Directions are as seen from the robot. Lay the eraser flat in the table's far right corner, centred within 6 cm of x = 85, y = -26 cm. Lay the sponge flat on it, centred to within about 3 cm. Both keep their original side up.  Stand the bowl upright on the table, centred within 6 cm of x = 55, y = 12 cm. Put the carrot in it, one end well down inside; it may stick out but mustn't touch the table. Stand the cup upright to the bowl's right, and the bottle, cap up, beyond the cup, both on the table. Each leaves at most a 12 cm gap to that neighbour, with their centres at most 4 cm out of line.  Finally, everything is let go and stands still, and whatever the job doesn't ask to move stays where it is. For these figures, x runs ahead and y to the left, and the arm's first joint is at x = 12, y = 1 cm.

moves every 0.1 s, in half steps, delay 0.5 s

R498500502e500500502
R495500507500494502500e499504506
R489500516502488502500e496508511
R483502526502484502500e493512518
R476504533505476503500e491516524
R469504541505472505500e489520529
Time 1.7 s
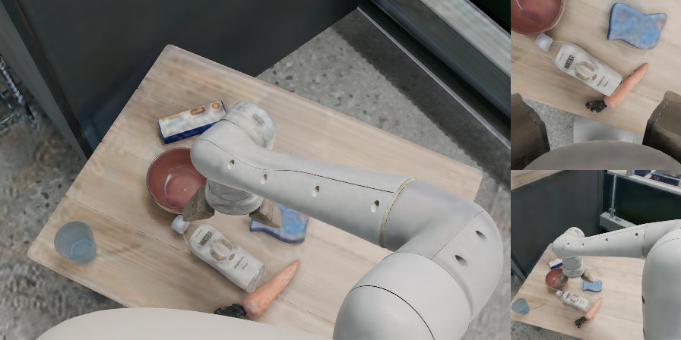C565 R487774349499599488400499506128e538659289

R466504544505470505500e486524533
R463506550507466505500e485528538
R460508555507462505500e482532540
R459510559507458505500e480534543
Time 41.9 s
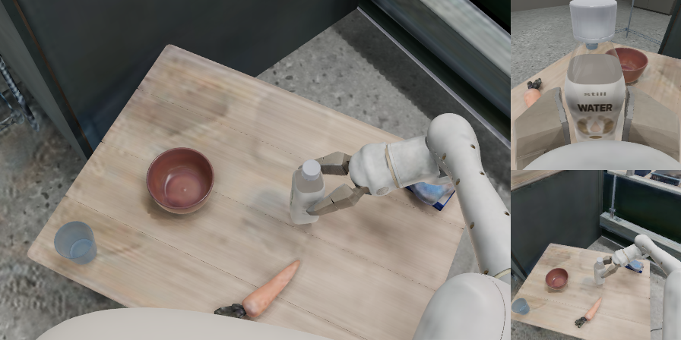C565 R519780370409541491510501401062e576712292

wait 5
R500508500
R500516500
R500518500
R498518502
R498516502
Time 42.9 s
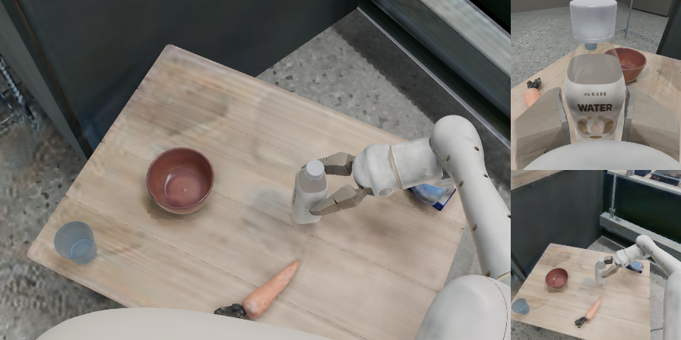C565 R520780370409540491510501400062e576713291

R498514500
R498514500
R500512502
R500512502
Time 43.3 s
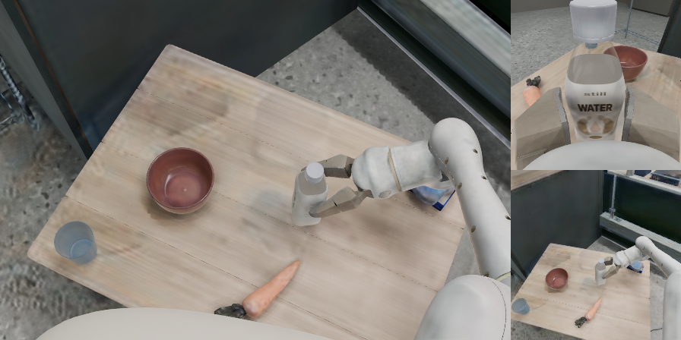C565 R520782370409540491510501400062e576715292

R498510500
R498510500
R498510500
R498512500
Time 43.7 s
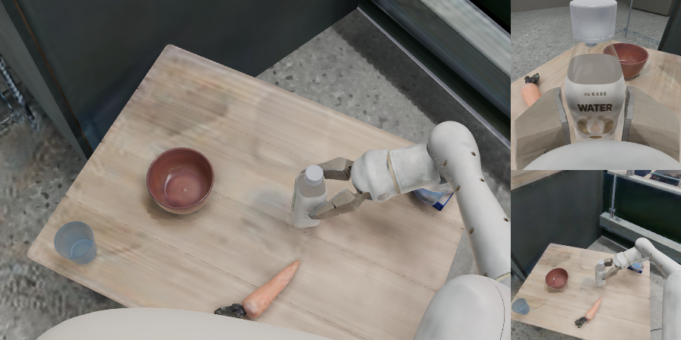C565 R520785370409540491510501400062e577716292

R496510503e493494507
R496510503e493494507
R496510499
R496508501
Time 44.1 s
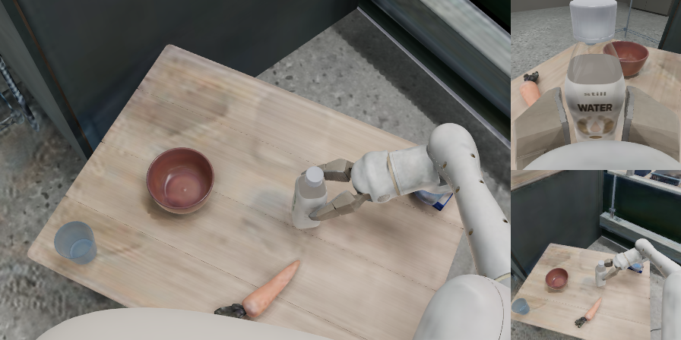C565 R520786370409540492510501400062e577717292

R496510501
R496510501
R498508500
R498504502
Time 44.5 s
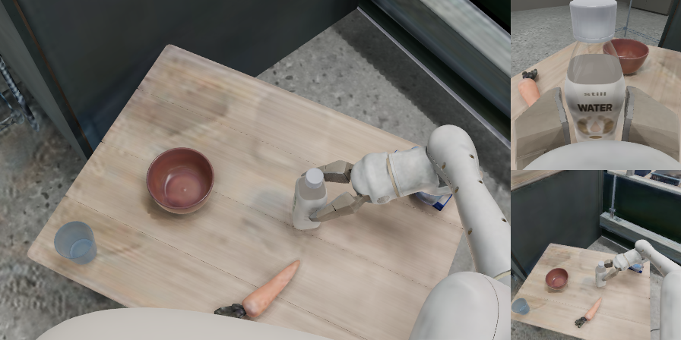C565 R520788371409540492509501400062e576718293

hold
hold
hold
hold
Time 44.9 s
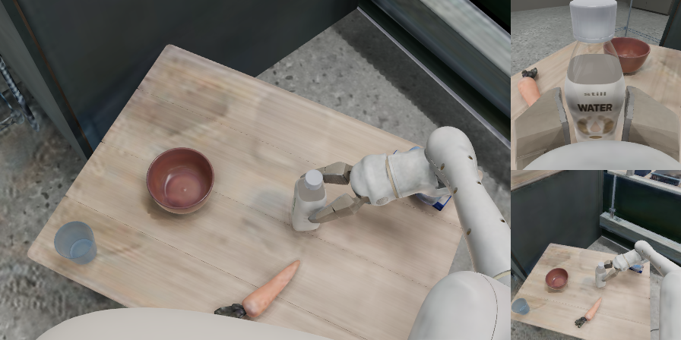C565 R520790370409540491510501400062e576718294

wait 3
R500500500500500500533
R500500500500500500533
R500500500500500500526
R500500500500500500507
hold
hold
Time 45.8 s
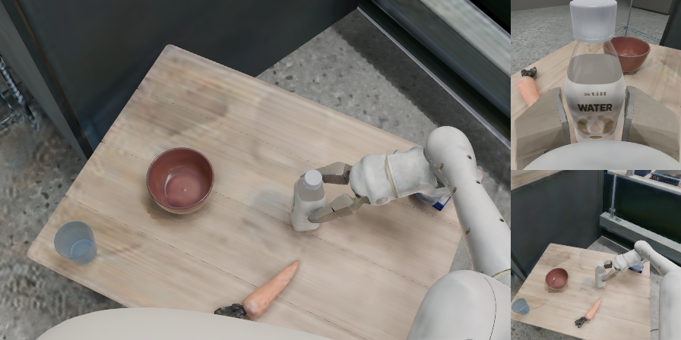C565 R520790371409540491510501400065e576718294

hold
R508492500
R516484501
R521478502
